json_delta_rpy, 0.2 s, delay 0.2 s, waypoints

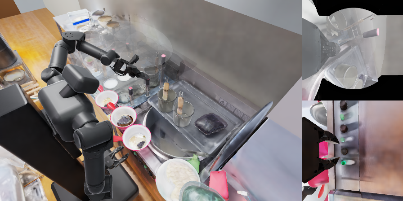R 154 -125 -68, 100 1 2, -1 100 1, 59. L 573 134 206, 70 -41 -58, -50 -87 1, 0. Camera -37 -647 1078, 42 51 -76, 77 -64 0

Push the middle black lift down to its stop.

{"right": {"position": {"x": 0.3, "y": -0.8, "z": 0.2}, "rotation": {"roll": 0.0, "pitch": 0.2, "yaw": 0.0}, "grip": 0.55}, "left": {"position": {"x": -26.3, "y": 13.9, "z": 69.2}, "rotation": {"roll": 0.2, "pitch": 0.1, "yaw": 0.1}, "grip": 0.42}}
